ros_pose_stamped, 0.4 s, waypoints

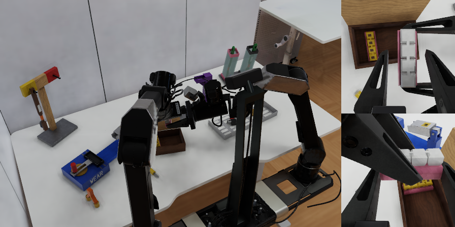R 281 93 145, 39 89 -22, 90 -42 -10, 64. L 284 102 157, 46 -37 -81, -39 -90 20, 44. Camera -504 504 922, 68 -36 -65, -48 -88 -1
right_pose: {position: {x: 0.2813, y: 0.0925, z: 0.1452}, orientation: {x: -0.674, y: -0.396, z: -0.504, w: 0.368}}
right_gripper: {position: 0.0638}
left_pose: {position: {x: 0.2836, y: 0.1021, z: 0.1567}, orientation: {x: 0.937, y: -0.163, z: 0.270, w: 0.153}}
left_gripper: {position: 0.0443}

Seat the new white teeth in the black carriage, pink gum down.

right_pose: {position: {x: 0.2813, y: 0.0925, z: 0.1452}, orientation: {x: -0.675, y: -0.396, z: -0.503, w: 0.367}}
right_gripper: {position: 0.0526}
left_pose: {position: {x: 0.2847, y: 0.1024, z: 0.1516}, orientation: {x: 0.937, y: -0.163, z: 0.268, w: 0.152}}
left_gripper: {position: 0.0109}
